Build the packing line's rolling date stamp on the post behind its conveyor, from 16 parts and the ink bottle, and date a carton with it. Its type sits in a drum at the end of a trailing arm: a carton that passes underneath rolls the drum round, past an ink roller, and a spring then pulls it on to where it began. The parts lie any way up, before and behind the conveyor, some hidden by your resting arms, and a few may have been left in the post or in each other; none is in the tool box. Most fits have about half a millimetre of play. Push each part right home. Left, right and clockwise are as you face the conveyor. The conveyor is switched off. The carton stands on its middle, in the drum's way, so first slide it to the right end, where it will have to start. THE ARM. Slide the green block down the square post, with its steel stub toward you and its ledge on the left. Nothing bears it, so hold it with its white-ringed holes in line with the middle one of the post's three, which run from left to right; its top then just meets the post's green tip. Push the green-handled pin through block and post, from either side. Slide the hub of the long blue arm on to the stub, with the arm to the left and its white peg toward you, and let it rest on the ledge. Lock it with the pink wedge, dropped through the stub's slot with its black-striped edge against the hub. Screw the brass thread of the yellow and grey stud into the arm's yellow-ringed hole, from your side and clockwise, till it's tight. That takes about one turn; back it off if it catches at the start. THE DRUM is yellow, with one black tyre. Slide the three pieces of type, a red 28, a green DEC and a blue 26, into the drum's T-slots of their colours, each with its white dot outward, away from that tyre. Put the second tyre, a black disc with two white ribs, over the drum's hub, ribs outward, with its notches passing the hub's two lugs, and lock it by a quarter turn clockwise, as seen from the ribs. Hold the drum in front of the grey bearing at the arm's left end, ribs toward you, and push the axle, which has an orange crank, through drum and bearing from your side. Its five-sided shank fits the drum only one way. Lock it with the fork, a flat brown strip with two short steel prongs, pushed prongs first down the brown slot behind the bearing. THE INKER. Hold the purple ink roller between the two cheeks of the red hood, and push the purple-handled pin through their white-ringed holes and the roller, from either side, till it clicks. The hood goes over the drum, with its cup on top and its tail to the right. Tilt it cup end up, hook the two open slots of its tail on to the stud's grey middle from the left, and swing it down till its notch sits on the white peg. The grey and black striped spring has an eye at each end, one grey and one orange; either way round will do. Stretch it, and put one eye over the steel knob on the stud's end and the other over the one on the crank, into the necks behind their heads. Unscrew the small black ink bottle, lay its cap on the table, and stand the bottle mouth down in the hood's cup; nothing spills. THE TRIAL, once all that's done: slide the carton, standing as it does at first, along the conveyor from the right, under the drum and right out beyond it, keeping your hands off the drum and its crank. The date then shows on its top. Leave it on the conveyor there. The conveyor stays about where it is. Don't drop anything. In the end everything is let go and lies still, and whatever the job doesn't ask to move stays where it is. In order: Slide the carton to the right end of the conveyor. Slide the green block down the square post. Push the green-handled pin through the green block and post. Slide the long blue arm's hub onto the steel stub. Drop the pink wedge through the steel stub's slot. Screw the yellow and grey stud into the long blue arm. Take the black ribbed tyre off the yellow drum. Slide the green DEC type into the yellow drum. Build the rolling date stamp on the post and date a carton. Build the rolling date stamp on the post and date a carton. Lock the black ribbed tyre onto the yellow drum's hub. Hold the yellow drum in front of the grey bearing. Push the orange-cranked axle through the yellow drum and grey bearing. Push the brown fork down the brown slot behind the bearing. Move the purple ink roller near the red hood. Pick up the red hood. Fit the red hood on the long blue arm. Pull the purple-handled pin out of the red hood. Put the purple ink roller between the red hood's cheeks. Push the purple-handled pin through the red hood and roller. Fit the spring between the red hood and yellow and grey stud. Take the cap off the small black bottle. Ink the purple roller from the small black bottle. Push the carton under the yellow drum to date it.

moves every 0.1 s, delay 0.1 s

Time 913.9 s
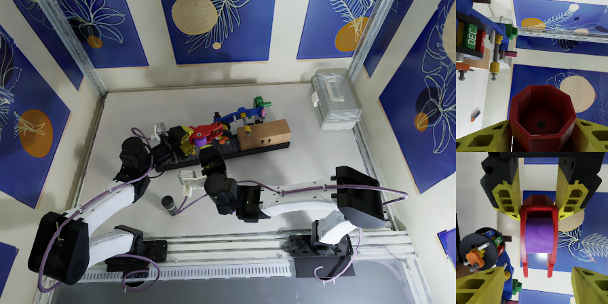C557 R477668359464512593495401510049 L468671376580503560495401511040

hold
R502509496493501497500
R504519492486502494500
R505526489481503491500
R505526489478504491500
R507531489476504489500
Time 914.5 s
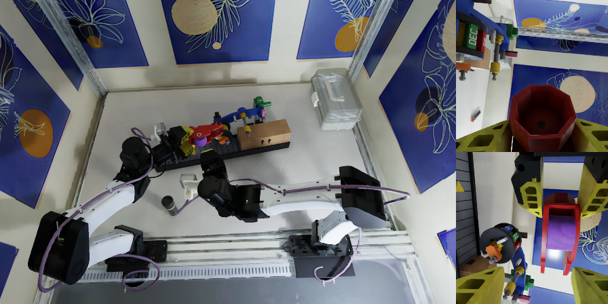C557 R479673357467524591490403522049 L468671377580503560495401511040

R507539489474503487500
R507548487473503485500
R508553486472502483500
R511551485472503483500
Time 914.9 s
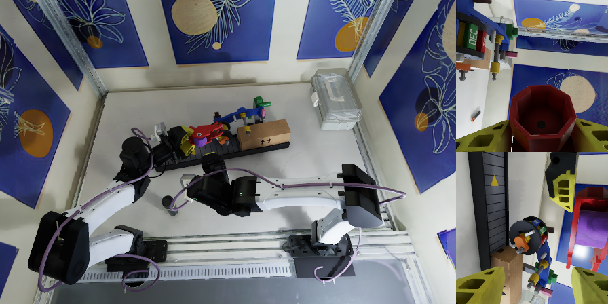C557 R481679354473546585484411543049 L468671377580503560495401511040

R513547485472504484500
R513544485472505485500
R515543486472506485500
R516543486472506484500
